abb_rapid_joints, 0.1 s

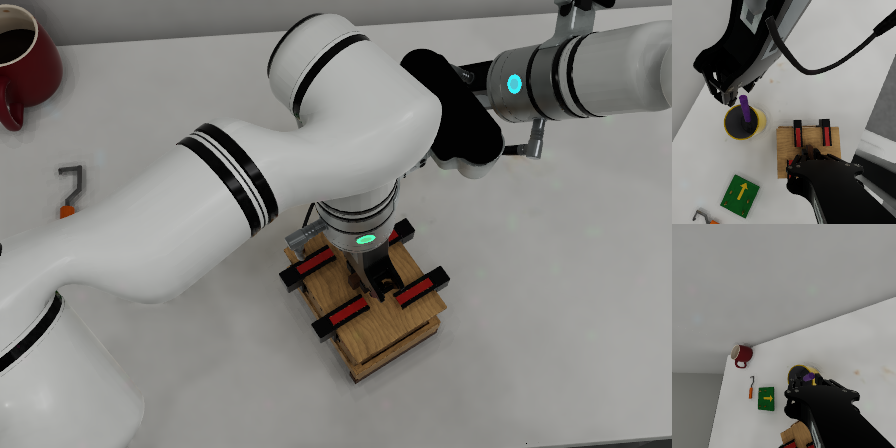R joints 50 91 52 64 79 -38 -143, 491 -63 151, 41 50 -76, -7 -81 -58, 31. L joints -74 -123 -71 -45 -44 83 192, 346 -13 103, 3 -6 -100, -89 -45 0, 15. Camera 101 35 795, 39 -4 -92, -9 -100 0
T_ROB_R: MoveAbsJ [50.3,91.1,51.7,64.3,78.5,-38.1,-142.6], vmax, fine, tool0;
T_ROB_R: g_MoveTo 31.0;
T_ROB_L: MoveAbsJ [-74.4,-122.9,-70.6,-45.3,-44.2,82.9,191.6], vmax, fine, tool0;
T_ROB_L: g_MoveTo 14.6;

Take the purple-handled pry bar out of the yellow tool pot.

T_ROB_R: MoveAbsJ [43.1,94.1,47.8,70.3,59.6,-27.4,-133.1], vmax, fine, tool0;
T_ROB_R: g_MoveTo 29.5;
T_ROB_L: MoveAbsJ [-74.2,-122.9,-70.4,-45.7,-44.2,82.9,191.4], vmax, fine, tool0;
T_ROB_L: g_MoveTo 0.0;
